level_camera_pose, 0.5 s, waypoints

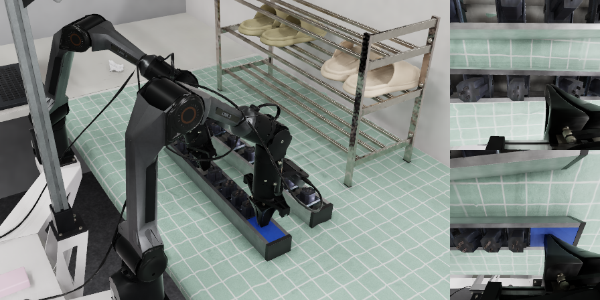R 87 722 836, -2 100 -2, 52 -1 -85, 0. L -47 720 1044, 21 98 5, 53 -7 -85, 0. Camera 777, 0 54 84, 100 0 0
R522680459498600498552499415000 L488680511521598505553493415000

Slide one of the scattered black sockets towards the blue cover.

R518686456491599493553499415000 L494683504526596509553494415000
